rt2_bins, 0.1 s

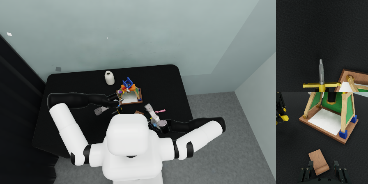R 353 -87 62, 66 49 -57, 60 -80 0, 48. L 387 96 84, 15 -7 -99, 92 38 11, 15. Camera -132 -21 1238, 50 -3 -87, -6 -100 0

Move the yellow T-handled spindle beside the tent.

0 128 128 128 128 128 128 86 127 130 122 124 129 137 255
